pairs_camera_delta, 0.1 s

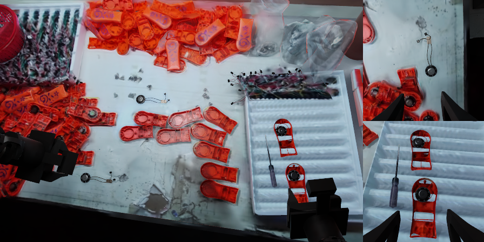R 260 152 653, 3 -48 88, 99 -12 -10, 52. L -266 99 703, 37 33 87, -22 94 -26, 42. Camera 782, -12 -29 -95

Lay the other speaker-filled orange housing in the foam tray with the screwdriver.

R: position x=-10 y=+6 z=-38 rotation rx=+0.0 ry=+0.0 rz=-0.1 grip=+1 | L: position x=+0 y=+0 z=+0 rotation rx=+0.1 ry=-0.1 rz=+0.1 grip=+1
